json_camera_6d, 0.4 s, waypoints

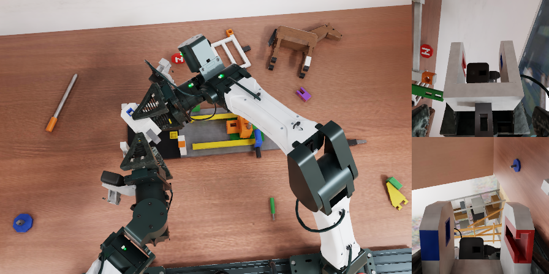R -133 -35 737, -87 50 4, 25 37 90, 62. L -125 20 714, -15 -89 42, -20 -39 -90, 76. Camera 910, 1 -33 -94
{"right": {"position": [-0.133, -0.035, 0.737], "rotation": [-0.431, -0.787, 0.441, 0.249, 0.366, 0.897], "gripper": 0.062}, "left": {"position": [-0.125, 0.020, 0.714], "rotation": [-0.968, 0.221, 0.123, -0.202, -0.388, -0.899], "gripper": 0.076}}

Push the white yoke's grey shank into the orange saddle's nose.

{"right": {"position": [-0.086, -0.064, 0.738], "rotation": [-0.369, -0.904, 0.215, 0.273, 0.115, 0.955], "gripper": 0.048}, "left": {"position": [-0.119, 0.042, 0.703], "rotation": [-0.976, 0.212, 0.052, -0.132, -0.385, -0.913], "gripper": 0.076}}
